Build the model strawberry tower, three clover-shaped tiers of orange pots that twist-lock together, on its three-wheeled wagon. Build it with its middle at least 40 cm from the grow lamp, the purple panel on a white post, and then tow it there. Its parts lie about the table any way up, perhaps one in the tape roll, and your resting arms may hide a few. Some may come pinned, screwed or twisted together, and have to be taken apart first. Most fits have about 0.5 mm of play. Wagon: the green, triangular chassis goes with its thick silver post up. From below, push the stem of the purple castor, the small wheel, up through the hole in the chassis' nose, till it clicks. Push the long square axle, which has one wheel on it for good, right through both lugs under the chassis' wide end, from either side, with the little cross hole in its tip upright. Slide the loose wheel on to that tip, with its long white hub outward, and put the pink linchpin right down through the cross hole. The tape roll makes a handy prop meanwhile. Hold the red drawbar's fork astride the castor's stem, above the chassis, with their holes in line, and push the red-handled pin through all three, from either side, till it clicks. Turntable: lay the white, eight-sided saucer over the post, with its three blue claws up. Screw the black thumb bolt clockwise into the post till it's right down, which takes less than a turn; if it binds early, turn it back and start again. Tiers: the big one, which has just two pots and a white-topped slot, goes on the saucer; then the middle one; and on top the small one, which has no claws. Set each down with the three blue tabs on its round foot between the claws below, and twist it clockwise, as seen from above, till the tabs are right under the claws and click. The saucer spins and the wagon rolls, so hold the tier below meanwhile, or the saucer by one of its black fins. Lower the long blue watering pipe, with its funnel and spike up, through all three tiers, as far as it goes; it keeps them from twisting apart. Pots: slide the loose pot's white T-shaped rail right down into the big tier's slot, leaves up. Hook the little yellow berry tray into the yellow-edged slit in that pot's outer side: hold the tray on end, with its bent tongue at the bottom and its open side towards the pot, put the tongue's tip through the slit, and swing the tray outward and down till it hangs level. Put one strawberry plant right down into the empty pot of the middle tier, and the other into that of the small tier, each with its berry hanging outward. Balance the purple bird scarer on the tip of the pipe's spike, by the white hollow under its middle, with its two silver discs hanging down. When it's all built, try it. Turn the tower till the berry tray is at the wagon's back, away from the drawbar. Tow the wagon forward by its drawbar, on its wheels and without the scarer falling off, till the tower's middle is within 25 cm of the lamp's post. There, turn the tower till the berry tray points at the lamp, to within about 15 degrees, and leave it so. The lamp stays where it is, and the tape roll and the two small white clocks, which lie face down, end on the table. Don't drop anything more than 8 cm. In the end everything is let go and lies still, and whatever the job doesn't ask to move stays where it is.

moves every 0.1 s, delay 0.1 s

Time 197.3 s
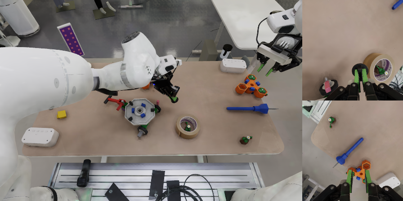C555 R604609358500600500435499576028e618547239 L520649358544589491578457454008e421550277

L472493492487470512492
L472492492488470512492
L471491493490470512492
L471492493491470512492
